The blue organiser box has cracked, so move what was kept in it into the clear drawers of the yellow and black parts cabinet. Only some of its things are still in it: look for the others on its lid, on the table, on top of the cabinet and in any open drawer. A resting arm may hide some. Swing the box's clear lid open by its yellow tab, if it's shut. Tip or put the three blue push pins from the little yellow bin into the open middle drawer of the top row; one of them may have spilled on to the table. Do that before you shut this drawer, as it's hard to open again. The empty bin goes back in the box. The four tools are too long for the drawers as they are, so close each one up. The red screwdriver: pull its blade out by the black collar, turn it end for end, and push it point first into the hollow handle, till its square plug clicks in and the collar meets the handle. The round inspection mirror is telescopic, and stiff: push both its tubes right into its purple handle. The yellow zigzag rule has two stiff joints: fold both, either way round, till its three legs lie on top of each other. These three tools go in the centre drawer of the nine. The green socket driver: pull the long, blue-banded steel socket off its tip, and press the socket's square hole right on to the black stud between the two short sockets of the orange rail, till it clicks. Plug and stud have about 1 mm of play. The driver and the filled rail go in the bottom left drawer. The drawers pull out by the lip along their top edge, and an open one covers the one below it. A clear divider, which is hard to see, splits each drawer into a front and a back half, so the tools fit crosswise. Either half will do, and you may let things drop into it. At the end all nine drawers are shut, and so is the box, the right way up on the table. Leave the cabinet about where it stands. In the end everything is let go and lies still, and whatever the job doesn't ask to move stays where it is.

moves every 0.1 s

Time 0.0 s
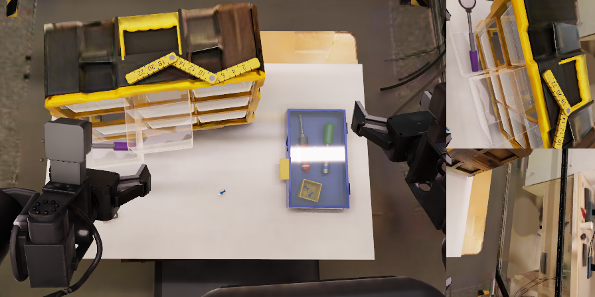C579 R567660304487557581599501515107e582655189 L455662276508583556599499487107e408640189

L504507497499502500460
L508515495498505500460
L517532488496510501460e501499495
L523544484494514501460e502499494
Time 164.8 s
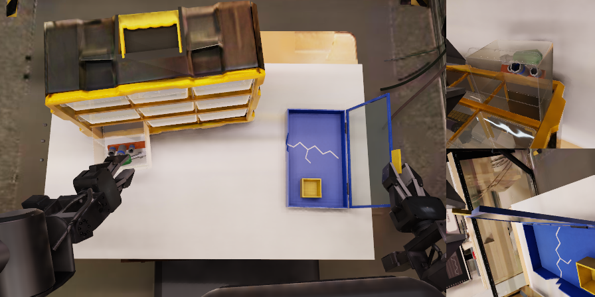C579 R585698278488546588403475499028e637612227 L450708278528576559475447581026e385604224

R470489504506497484500 L507509459507496507500
R459493502507494475500 L498512468517492512500
R446494505509491474500 L503521458517493513500
R447501506508489474500 L498528478521493514500
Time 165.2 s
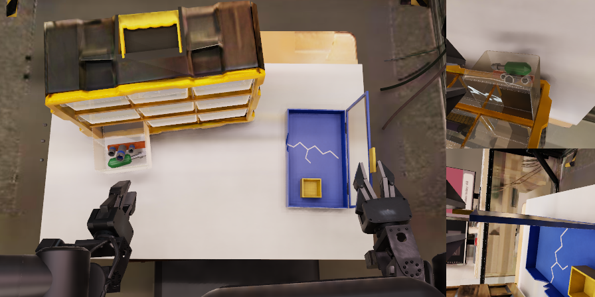C579 R570697278495540592401512490028e631618234 L449712268508561579479424561026e392618229

R447507505507487473500 L496532491523494514500
R450513505506486472500e471528523 L494535504524494513500e539558490
R451518504504486472500e467529520 L491536510525494513500e542553483
R456525502501487472500 L491530511521495511500
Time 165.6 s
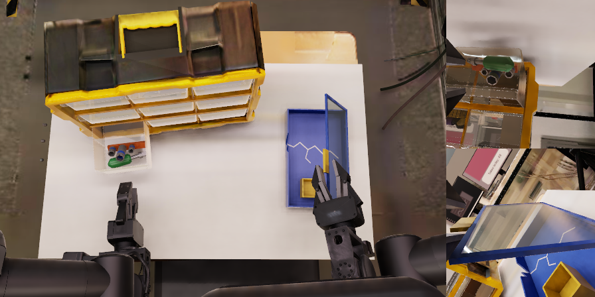C579 R551704279493536593419552474028e619629244 L447725270492529595491405529026e407640227

R457529502500485472500 L493525508516496509500
R463534504499484471500 L494516506511497506500
R468537504498485470500e456524513 L496510504507499504500
R475539504496486470500e457522507 L498504502504500502500e505506487
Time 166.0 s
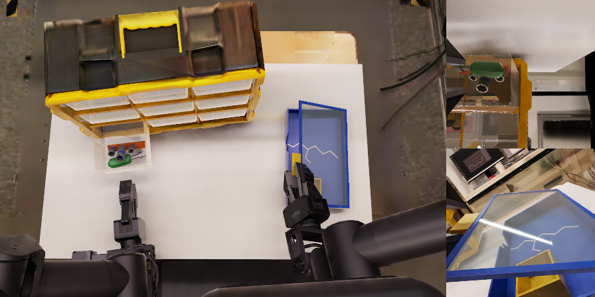C579 R538719279490543590457579457028e601638251 L445730273488514598498401514026e417648224

R480542502494488471500 Le500503487
R487536502496493476500 L498501498
R492529502499496480500 L497500500
R496523501499498485500 L497500501
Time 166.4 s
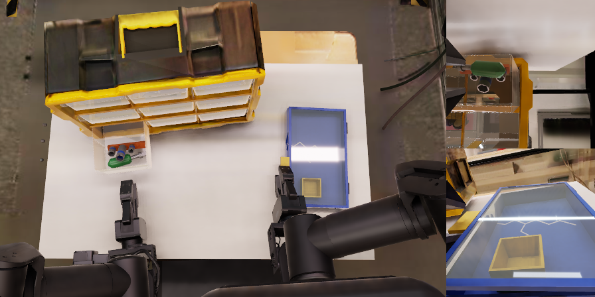C579 R534734279497550587489586450028e585645251 L445731273487514598498401514026e417649221

R497518501499499488500
R497511501500500492500
R497507500500500495500e492508489
R498503500e499506491
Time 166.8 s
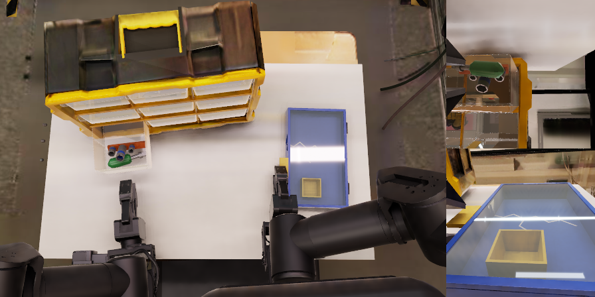C579 R533738280502550587499587450028e579648249 L445731273487514598498401514026e417649221

R500502499 Le499500495
Le499500495
hold
hold
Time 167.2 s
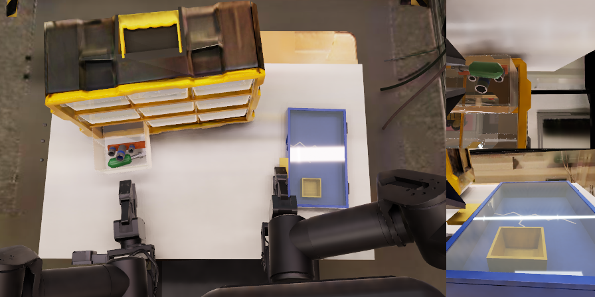C579 R533738279502550586499586450028e579649248 L444731273487514598498401514026e417649220

hold
hold
R500497495 L500499504
R500494489 L500500507
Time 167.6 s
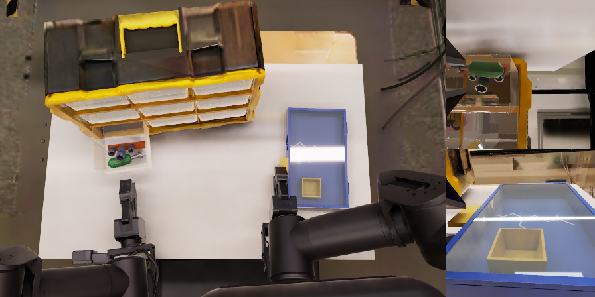C579 R533737279502550587499587450028e580649247 L445731273487514598498401514026e417649221

R499488478 L499500516
R498484471 L498499523
R498485471e513507480 L497499530
R498487474e513508477 L497499533
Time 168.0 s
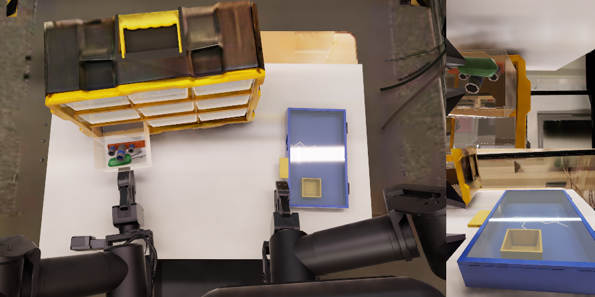C579 R533731269502549587500587451028e583651243 L443731282487515598498401514026e417648224

R500492480 L498498535
R499495487 L498498536
R500497495 L498498536
R500499498e505503489 L498498535
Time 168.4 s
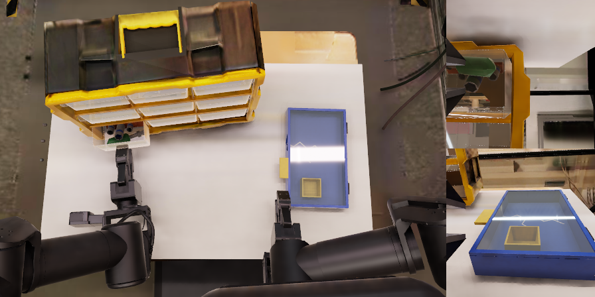C579 R533729265502550587499587450028e585652239 L441731295487515598498401514026e418647230

Re505504487 L498498529e505496519
R501501497 L499498524e505496517
L501498517
L501499511
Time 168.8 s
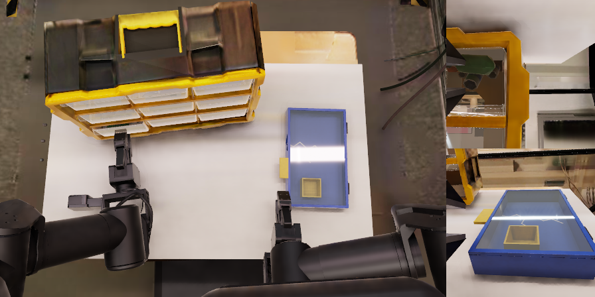C579 R533729264502550586499586450028e587653236 L440731303487514598499401514026e420646235

Re503502492 L501500505
Re503502492 L501500502
R501501497
hold
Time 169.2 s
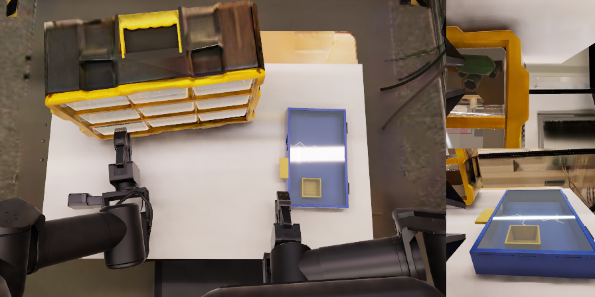C579 R533729264502550586499586450028e587653235 L440731304487514598499401514026e420646235

hold
hold
hold
hold
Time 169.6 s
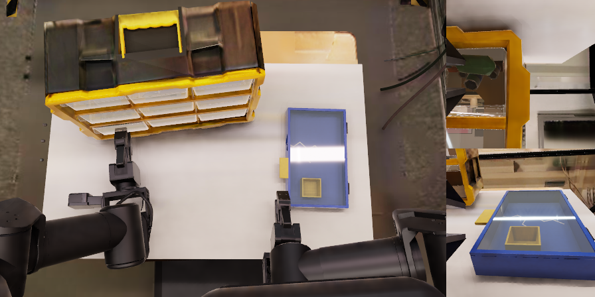C579 R533729264502550587499587450028e587653234 L440731304487514598498401514026e420646235

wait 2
L500500501
L500500502
L500500503
L500500503
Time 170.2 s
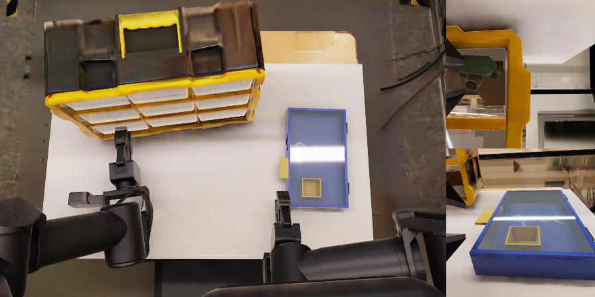C579 R533729264502550586499587450028e587653234 L440731305487514598498401514026e420646235

L500500502
L499499502
L499499503
L499500503
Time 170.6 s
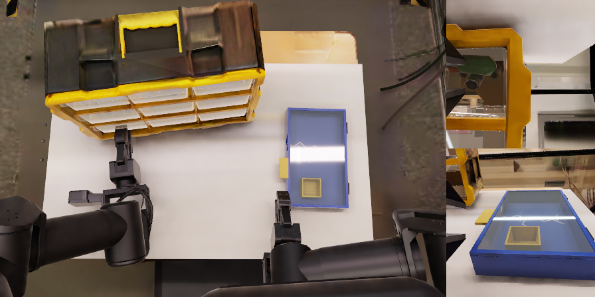C579 R533729264502550586499587450028e587653234 L441731305487514598498401514026e420646236

L499500502
L500500500
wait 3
L501498493
L501496485
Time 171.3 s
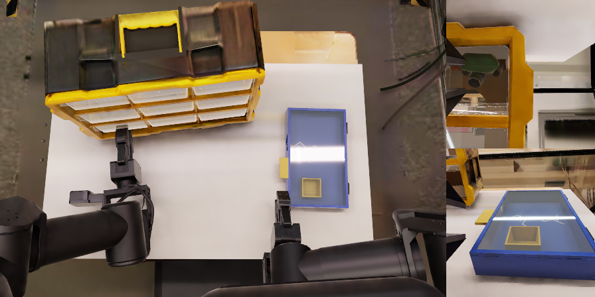C579 R533729264502550586499587450028e587653234 L441730304488513598498401513027e420646235

L501495470
L500493460
L501495466
L500498476
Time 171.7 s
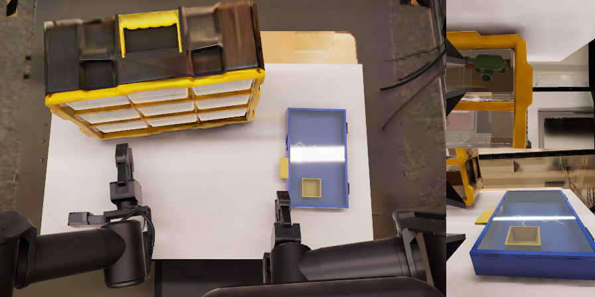C579 R533729264502550586499587450028e587653234 L443727293488513598498401513027e416645231

L499499488
L498501494
L497501498
L497501498
L497501498
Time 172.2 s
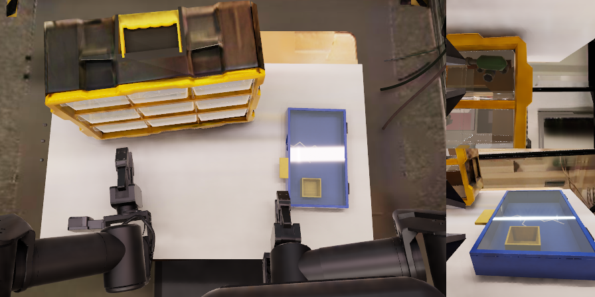C579 R533729264502550586499587450028e587653234 L443727291488513598498401513027e415645230

L498501498
hold
hold
hold
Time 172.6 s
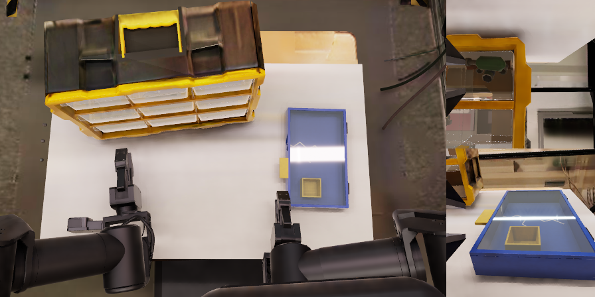C579 R533729264502550586499587450028e587653234 L442727290487514598498401514027e415645230

hold
hold
hold
hold
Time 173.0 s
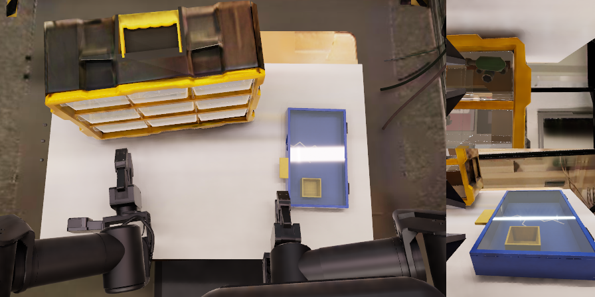C579 R533729264502550586499587450028e587653234 L442727290487514598498401514027e415645230

hold
hold
hold
hold
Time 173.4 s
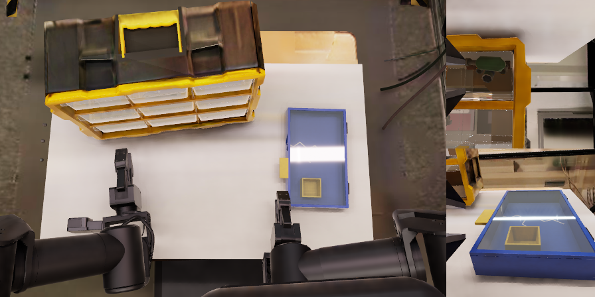C579 R533729264502550586499587450028e587653234 L442727290487514598498401514027e415645230

done
